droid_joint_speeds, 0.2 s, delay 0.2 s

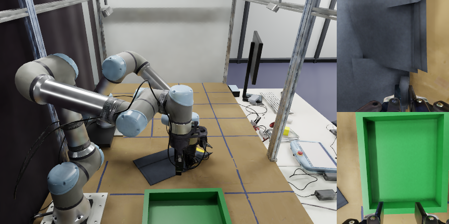R joints 70 -99 106 -98 -90 -17, 448 -391 290, 0 0 -100, -3 -100 0, 46. L joints -120 -129 -88 -53 90 -61, 525 -82 21, 0 0 -100, 52 -85 0, 12. Camera 393 -1074 903, 2 88 -48, 100 -2 0

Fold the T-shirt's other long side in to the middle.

[0.00, 0.00, 0.00, 0.00, 0.00, 0.00, 0.48, 0.17, 0.32, -0.59, 0.80, -0.39, 0.36, 1.00]
